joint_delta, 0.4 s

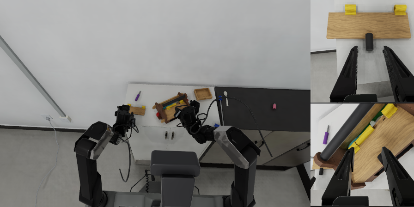R joints 38 115 -62 -26 -21 50, 429 -66 116, 85 25 -47, -8 -81 -58, 39. L joints -20 112 -38 -41 11 -7, 422 215 45, 81 -10 -58, -12 -99 0, 34. Camera -84 50 927, 56 2 -83, 3 -100 0

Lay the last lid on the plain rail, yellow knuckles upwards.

R521528394607447688501 L500500500500500500499
